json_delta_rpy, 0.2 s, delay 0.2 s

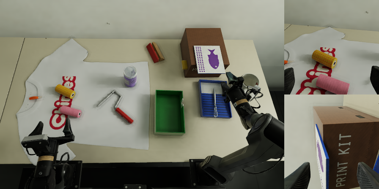R 390 -425 133, 96 13 -24, -24 -2 -97, 62. L 178 316 178, 97 9 -25, 11 -99 6, 100. Camera 2 -1 874, 39 -3 -92, -2 -100 3

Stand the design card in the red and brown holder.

{"right": {"position": {"x": 0.3, "y": 0.1, "z": -0.2}, "grip": 0.62}}
